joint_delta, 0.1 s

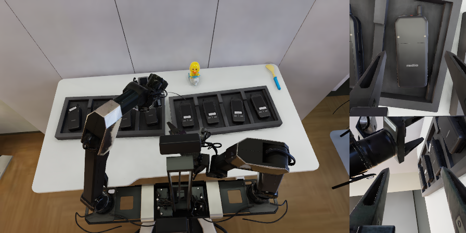R joints 75 105 -33 -60 -45 98, 217 24 149, 86 48 -14, -12 -7 -99, 60. L joints -38 119 -102 50 20 -41, 370 115 102, 49 6 -87, 13 -99 0, 71. Camera -161 11 890, 50 -1 -86, -5 -100 -2

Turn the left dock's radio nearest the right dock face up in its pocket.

R500501500500500500499 L519541523465475501501
